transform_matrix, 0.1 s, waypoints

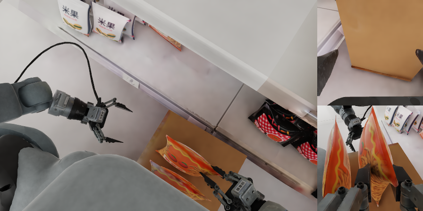R 184 -67 308, 12 87 -47, 99 -16 -4, 22. L 183 184 105, 27 -86 -43, -96 -30 0, 101. Camera 112 21 1080, 18 12 -98, 54 -84 0
right matrix: 0.109 0.987 0.118 0.184 0.459 -0.156 0.874 -0.067 0.881 -0.041 -0.470 0.308; gripper: 0.022
left matrix: 0.128 -0.955 0.267 0.183 -0.409 -0.296 -0.863 0.184 0.903 0.001 -0.429 0.105; gripper: 0.101

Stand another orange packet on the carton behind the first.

right matrix: 0.117 0.986 0.118 0.182 0.461 -0.159 0.873 -0.068 0.880 -0.048 -0.473 0.307; gripper: 0.000
left matrix: 0.135 -0.953 0.270 0.183 -0.413 -0.302 -0.859 0.185 0.901 0.004 -0.434 0.105
